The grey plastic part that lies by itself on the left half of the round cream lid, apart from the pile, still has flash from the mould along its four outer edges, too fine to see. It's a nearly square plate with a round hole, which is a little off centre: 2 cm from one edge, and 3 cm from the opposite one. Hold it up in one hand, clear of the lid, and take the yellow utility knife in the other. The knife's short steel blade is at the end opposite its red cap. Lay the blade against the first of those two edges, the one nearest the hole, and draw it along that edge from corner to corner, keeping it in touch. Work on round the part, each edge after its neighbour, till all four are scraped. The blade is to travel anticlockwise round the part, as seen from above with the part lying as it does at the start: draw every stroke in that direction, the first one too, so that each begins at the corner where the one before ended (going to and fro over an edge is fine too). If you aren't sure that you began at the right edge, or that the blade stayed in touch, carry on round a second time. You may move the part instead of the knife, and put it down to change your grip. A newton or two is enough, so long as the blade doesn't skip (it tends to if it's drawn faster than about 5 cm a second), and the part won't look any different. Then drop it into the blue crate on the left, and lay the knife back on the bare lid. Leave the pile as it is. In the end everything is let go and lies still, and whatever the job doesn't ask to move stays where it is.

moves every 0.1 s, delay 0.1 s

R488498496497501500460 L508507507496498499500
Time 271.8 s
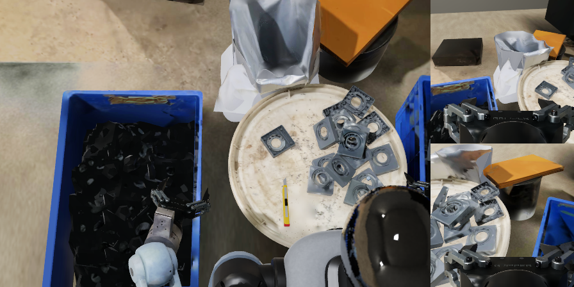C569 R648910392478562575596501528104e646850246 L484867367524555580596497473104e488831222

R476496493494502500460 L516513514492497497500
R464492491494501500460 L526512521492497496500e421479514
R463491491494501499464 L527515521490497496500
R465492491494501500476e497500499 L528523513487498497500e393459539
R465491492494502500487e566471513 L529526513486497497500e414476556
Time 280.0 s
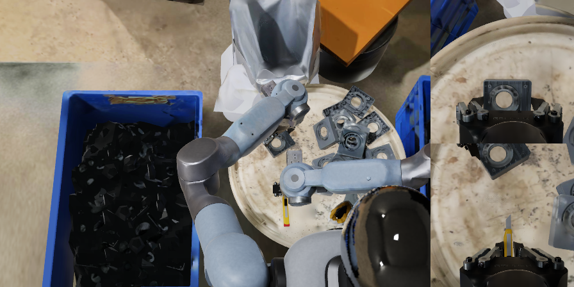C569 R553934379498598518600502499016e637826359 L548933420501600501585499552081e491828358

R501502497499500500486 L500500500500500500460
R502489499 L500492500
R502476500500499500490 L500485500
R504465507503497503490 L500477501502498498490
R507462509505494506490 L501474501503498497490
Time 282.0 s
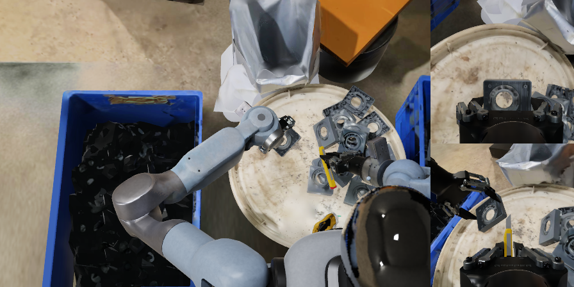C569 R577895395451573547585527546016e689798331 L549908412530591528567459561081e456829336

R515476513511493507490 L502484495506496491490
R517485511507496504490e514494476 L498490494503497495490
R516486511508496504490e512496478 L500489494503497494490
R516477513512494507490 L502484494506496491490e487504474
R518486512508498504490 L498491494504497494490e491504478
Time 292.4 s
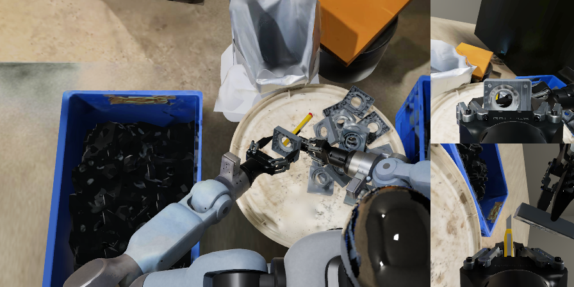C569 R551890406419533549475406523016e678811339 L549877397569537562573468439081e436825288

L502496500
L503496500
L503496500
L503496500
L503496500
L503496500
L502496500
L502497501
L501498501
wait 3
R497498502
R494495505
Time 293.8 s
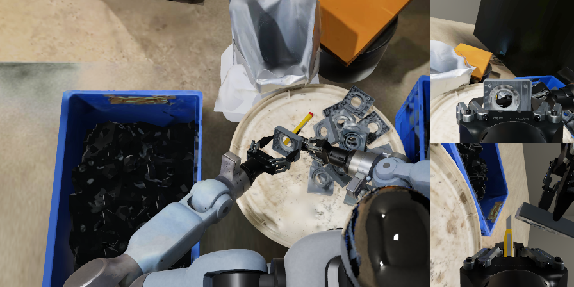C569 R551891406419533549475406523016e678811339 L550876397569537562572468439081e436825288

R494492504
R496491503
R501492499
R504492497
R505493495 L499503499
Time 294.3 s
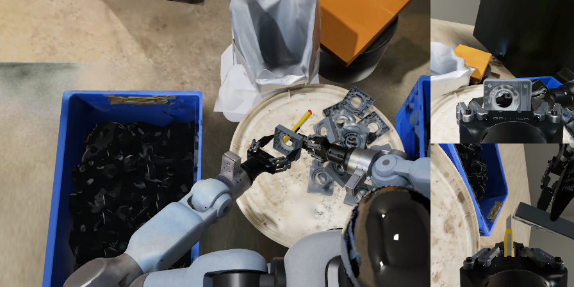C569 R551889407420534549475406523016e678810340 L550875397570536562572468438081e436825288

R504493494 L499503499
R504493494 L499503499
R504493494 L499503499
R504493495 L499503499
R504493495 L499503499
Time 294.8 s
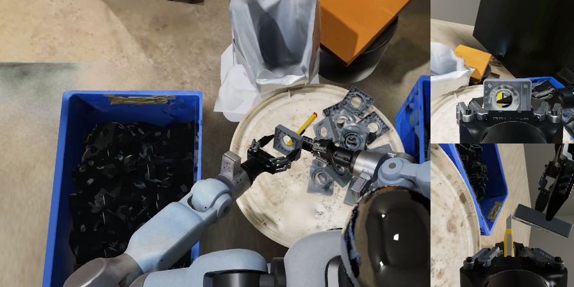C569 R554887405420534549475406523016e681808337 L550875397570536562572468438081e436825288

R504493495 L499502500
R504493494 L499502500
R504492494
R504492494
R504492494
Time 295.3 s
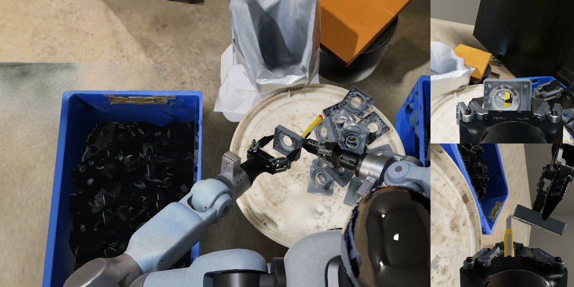C569 R558886402420534549474406523016e684806334 L550876397569536562572468438081e436825288

R503492494
R503492494
R503491494
R503491494
R503491494
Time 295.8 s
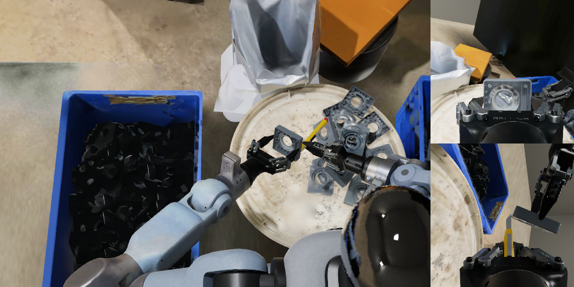C569 R561885399420534549474406524016e687804331 L550876397569536562572468438081e436825288

R503491494
R503491494
R503491494
R503491494e506499490
R503497495e504502492
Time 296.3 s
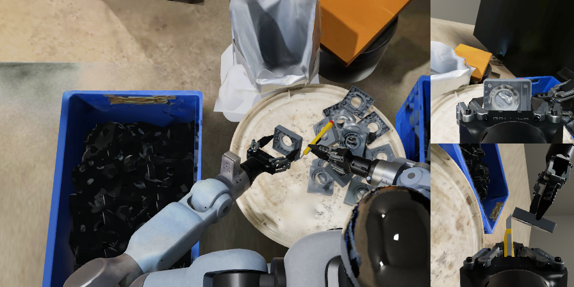C569 R565883396420534549474406523016e689803329 L550876397569536562572468438081e436825288

R502504495
R495517498 L501497500515508514490
R486523501 L501497501529516528490
R481521506 L503496500533520532490
R482518510 L503496500535521534490
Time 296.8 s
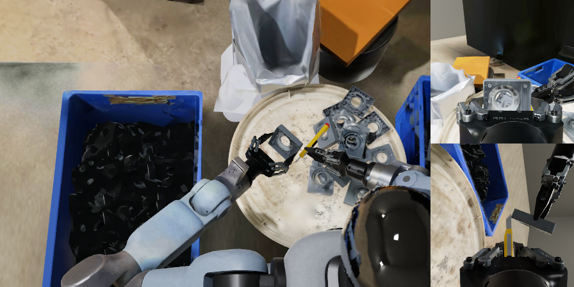C569 R560889397419533549475406523016e686808331 L549877397569537562561516423081e435822290

R483510514 L502498500533519532490
R486505514 L502498500527516527490e498497504
R489502512 L502498500521513521490e499499502
R492500510 L501497501516509515490
R493497509e496505501 L501498500513507512490
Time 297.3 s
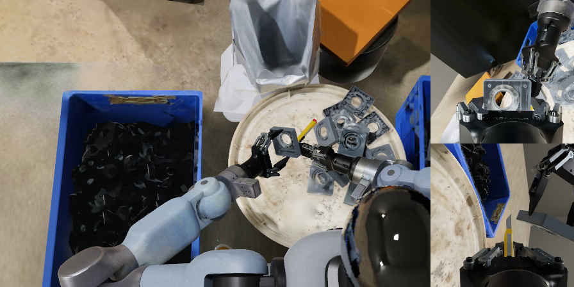C569 R554892402419533549475406523016e680812336 L550877397569538562523569432081e433819293

R494497508e497505500 L501498500510506510490
R494498505 L501498501508505508490
R495499504 L501497501508505507490
R496499505 L502498500507505507490
R496498505 L501498500507504507490
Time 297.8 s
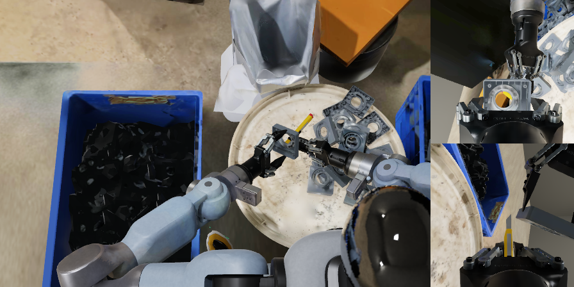C569 R551891406419533549475406523016e679814337 L550876397569539562503583444081e432818295

R496498505 L501498501506503506490
R497498503 L502497500503502502490
R498499501 L503497500
L502497500
L501498500
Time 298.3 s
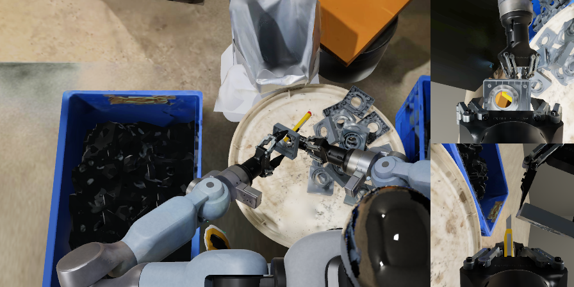C569 R550891407419533549475406523016e678814338 L550876397569539562496586450081e432818295

L501498500
L501498500
L501498500
L501498500
L501498500
L501498500
L501498501
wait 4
R498496501
R496493503
R495490503
R496490502
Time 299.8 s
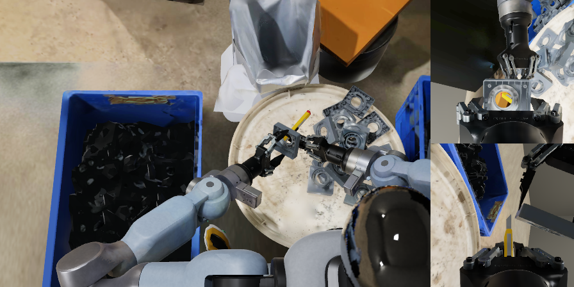C569 R549889408419533549475406523016e678813338 L550876397569539562496586450081e432817295

R501493499
R504493497
R505493496 L500502499
R505493495 L500502499
R505493495 L500502499
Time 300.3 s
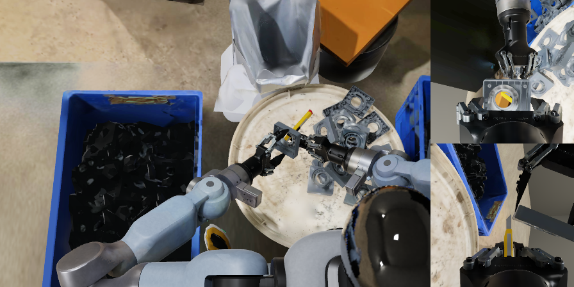C569 R551888407420534549475406523016e679812337 L550875397569538562497587450081e432818296

R505493495 L499502499
R504493495 L499502499
R504493495 L499502499
R505493495 L499502499
R505493495 L499502499
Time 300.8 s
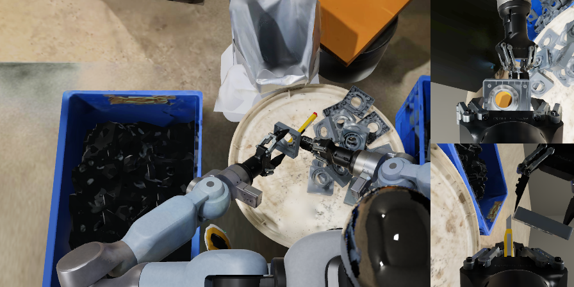C569 R554887404420534549475406523016e682810335 L550875397569538562497587450081e432818295

R504493495 L499502499
R504493495
R504492494
R504492494
R504492495
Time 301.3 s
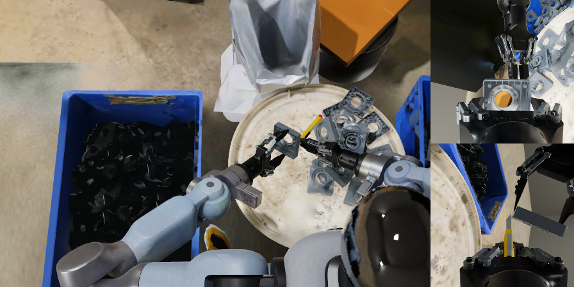C569 R557886402420534549474406523016e685808332 L550876397569538562497587450081e432818295

R504492495
R504492495
R503492495
R503491495
R503491494
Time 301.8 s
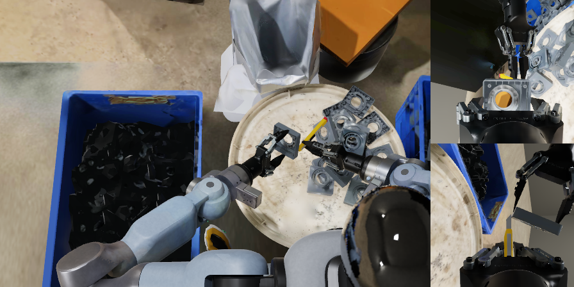C569 R561884400420534549474406523016e687806329 L550876397569538562497587450081e432818295

R503491494
R503491495
R503497495
R503503495e502505493
R496512498e496512499 L500500501515508515490
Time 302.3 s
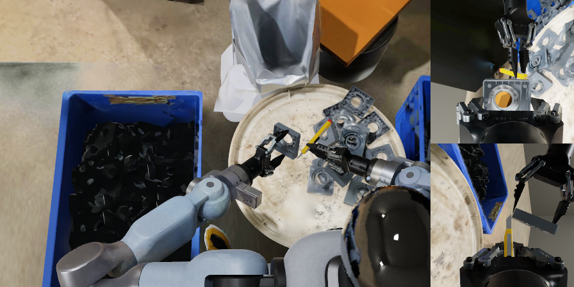C569 R563884397420534549475406523016e688806328 L550876397569539562496586450081e432817296

R489518502 L501498501529516528490
R484517507 L502495502534519533490
R485513510 L501496502535520534490
R486507514 L502495501533520532490
R488503514 L502496501528517528490
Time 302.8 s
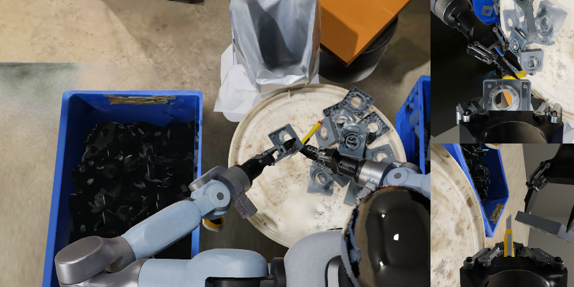C569 R556891401419533549475406523016e683812332 L550877397567539563439578517081e431815298

R491500512 L502496501521512520490e500500501
R494498511 L503496500516510515490e501502499
R495497509 L503496500512508511490
R495496508 L503495501510506509490
R496496506 L502496501509505508490
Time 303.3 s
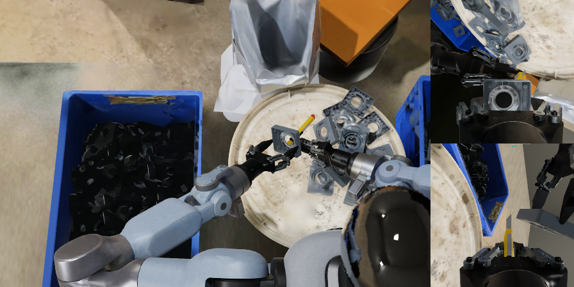C569 R552891405419533549475406523016e680814335 L550877397567539563427550546081e431814299

R496496506 L503496500508505507490
R496497506 L503496500508505507490
R496496506 L503496500508505507490
R497497504 L503496500506504505490
R499498502 L503496500503502502490
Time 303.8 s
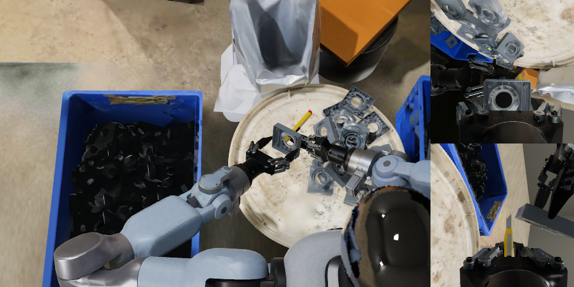C569 R551889408419533549475406523016e679814337 L549877397567539564425533558081e431813300

L503496501
L503496500
L503495500
L503496500
L503496500
L503496500
L503496500
L503496500
L503496500
L502497500
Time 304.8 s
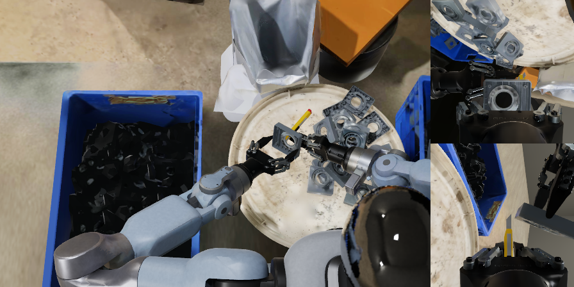C569 R550889408419533549475406523016e679814337 L550877397567539564426531559081e431813300

L501498500
hold
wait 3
R499496501
R498491502
R497489502
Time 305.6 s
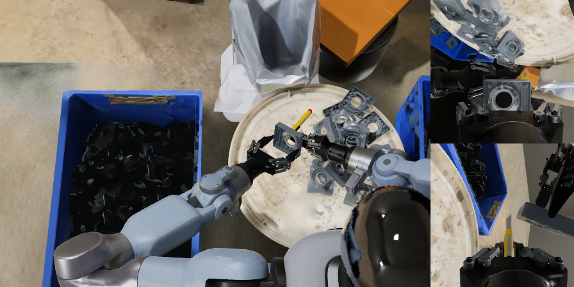C569 R551888408420533549475406523016e679814337 L550876397567539563426531560080e431813300

R496489502
R500492499
R503492496
R504492495 L499502500
R503492495 L499502500
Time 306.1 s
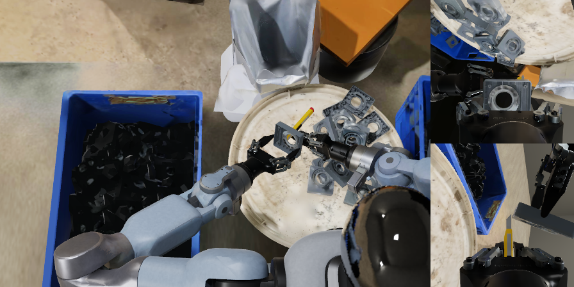C569 R552886408420534549475406523016e681812336 L550876397567538564426531560080e431813300

R503493495 L499502500
R503492494 L499503500
R503492494 L499503500
R503492494 L499503499
R503492494 L499503499
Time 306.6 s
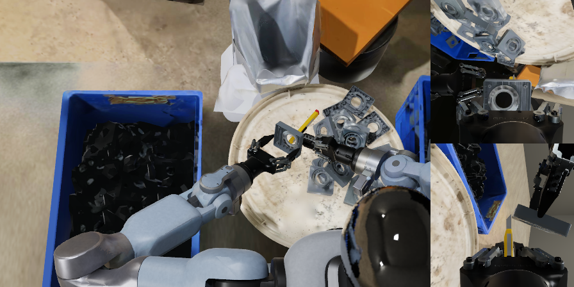C569 R555885405420534549474406523016e683810333 L550876397567538564426531560080e431813300

R503493494 L499503499
R503493494 L499503499
R503492494 L499503499
R503492494 L500502499
R503492494 L500502499
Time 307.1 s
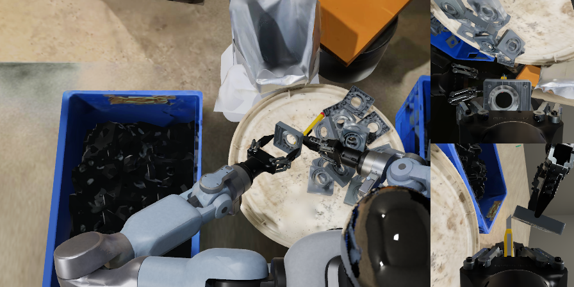C569 R558883403420534549474406523016e686808330 L550876397567538564426531560080e431813300

R503492494
R503492494
R503491494
R502491494
R502491494
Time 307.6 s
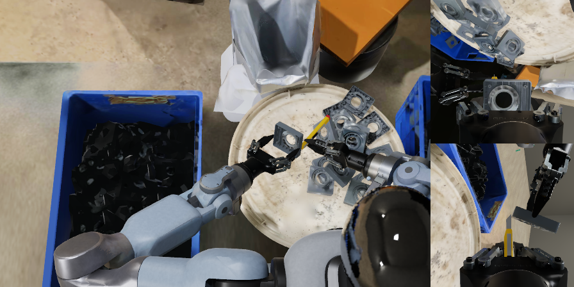C569 R562882400420534549474406524016e689806327 L550876397567538564426531560080e431813300

R502491494
R502491494
R502491494
R500491496e504501493
R498495497e502503495
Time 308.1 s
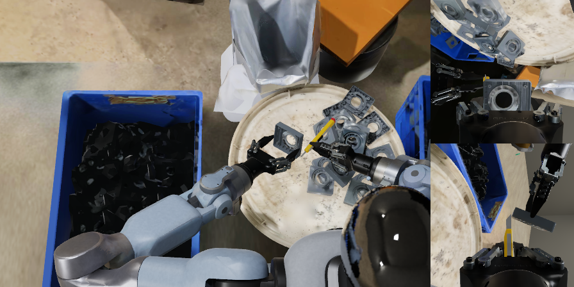C569 R565880398420534549474406523016e691804324 L550877397567539563426531560080e431813300

R498500497
R501506496 L500496503
R502506497 L500496502
R501506496 L500497502
R500504497 L500497502
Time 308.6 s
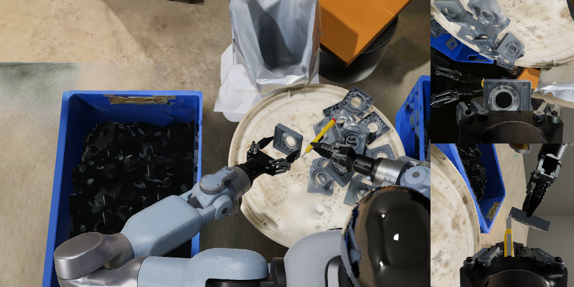C569 R565881397419533549475406522016e691805323 L550877396567539563426531559080e431813300

R499502498 L500497502
R499501498 L500497502
R499501498 L500497502
R499501498 L500497502
R499501498 L500498501
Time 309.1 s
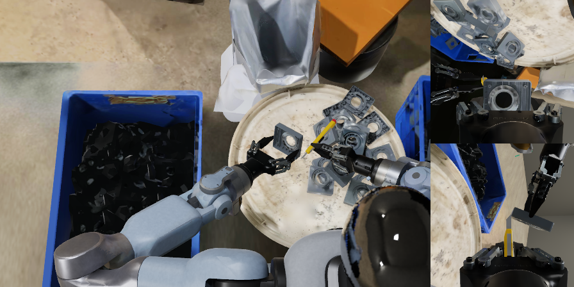C569 R565881397420533549475406523016e691805323 L550877397567539563426531560080e431813300

R499501498
R499501498
R499501498
hold
hold
hold
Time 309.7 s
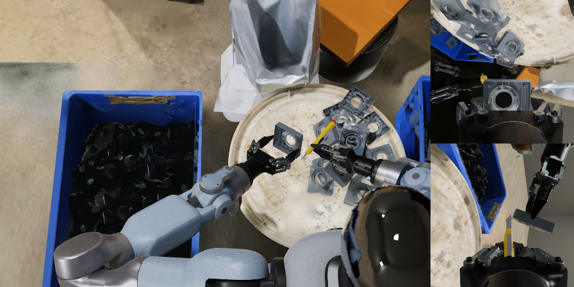C569 R565882396419533549475406523016e691805323 L550876397567539563426531560080e430811299

hold
R502503501 L489498493499500500490
R504506502 L477496487499499501490
R506511504500500499490 L468501487498498504490
R507513504499500498490 L468505488496498504490
R505509503 L480504494498499503490
R501508501497499496490 L479506497498499504490
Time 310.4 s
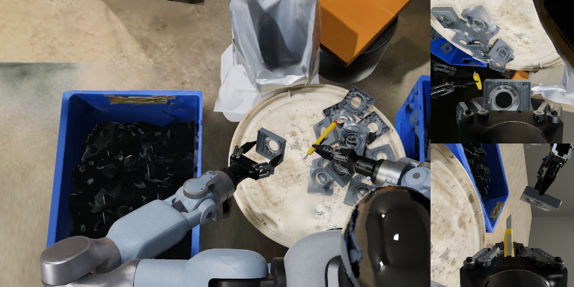C569 R567885397420534549474406523016e690806324 L537877393564543564423529557080e426801295

R498510500495499493490 L472509496496498504490
R497505502496499494490 L468511497496497505490
R494504500496498493490 L468514499496497506490
R492506499494498491490 L467516501496497506490
R490504499494498491490 L465516502496497506490
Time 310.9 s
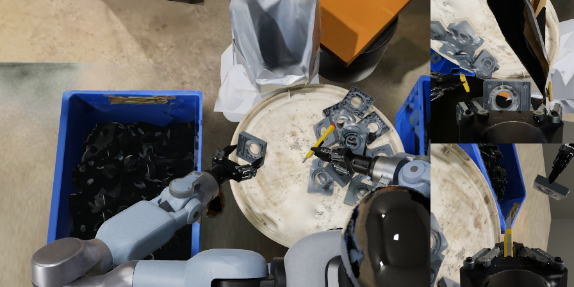C569 R566891397424548543462413531016e689805327 L524881392558552563419526552080e424793293

R491504500494498491490 L465516502496497506490
R492504500494498490490 L464516503496496506490
R491503501494498491490 L465515503496496506490
R491503501494498491490 L465515503496497507490
R492504501495498490490e488503515 L464515503496497507490
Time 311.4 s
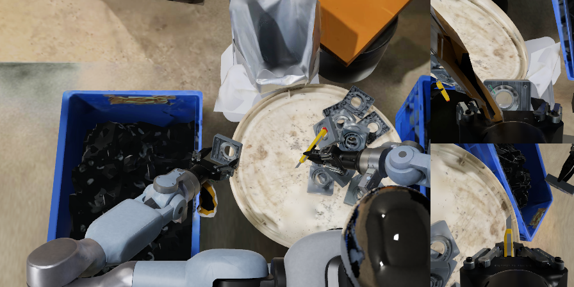C569 R562896395432566532447426540016e685803334 L507889393548562562414521546080e424788291

R492504503495499490490e487503515 L464514503496497506490
R492505502494499491490 L464515503496497506490
R493506502494499490490 L463515503496496506490
R493505504494499490490 L464515503496496506490
R492504503494499490490 L464516503496497506490
